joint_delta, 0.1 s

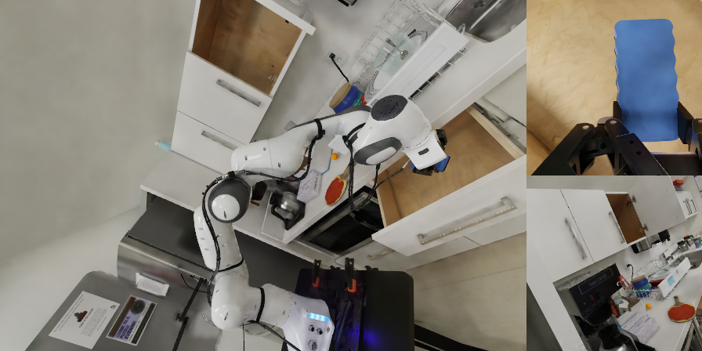R joints -40 50 -6 -93 39 133 47, 512 -410 -54, 24 33 -91, 85 -53 3, 49. Camera -12 -769 512, 50 85 -16, 31 -34 -89

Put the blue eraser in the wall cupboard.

R524371481402488469567460
